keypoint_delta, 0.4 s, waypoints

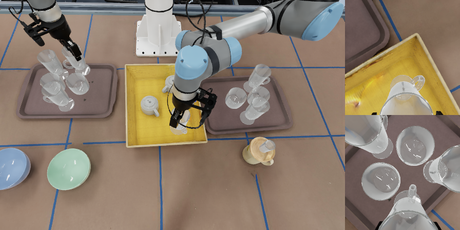R -394 657 584, -1 100 0, -72 0 70, 73. L 63 666 310, -1 100 0, -42 0 -91, 87. Camera 809, 5 91 42, 100 -5 0

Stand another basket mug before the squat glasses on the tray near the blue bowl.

R500531500471501528529501472 L502515500498500496502500504
